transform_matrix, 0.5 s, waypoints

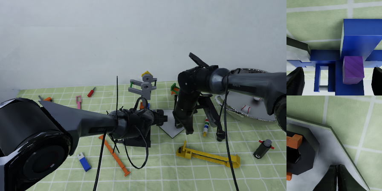R 382 -82 28, 8 9 -99, -98 -15 -9, 0. L 427 29 32, 71 -8 -70, 12 99 0, 67. Camera 13 14 547, 71 4 -70, 0 -100 -7
right matrix: 0.154 -0.985 0.077 0.382 -0.985 -0.147 0.092 -0.082 -0.080 -0.090 -0.993 0.028; gripper: 0.000
left matrix: -0.698 0.116 0.707 0.427 0.084 0.993 -0.081 0.029 -0.712 0.003 -0.703 0.032; gripper: 0.067

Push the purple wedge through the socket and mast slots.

right matrix: 0.152 -0.985 0.079 0.382 -0.985 -0.144 0.093 -0.082 -0.080 -0.092 -0.993 0.028
left matrix: -0.692 0.120 0.712 0.431 0.085 0.993 -0.085 0.029 -0.717 0.001 -0.697 0.035; gripper: 0.068
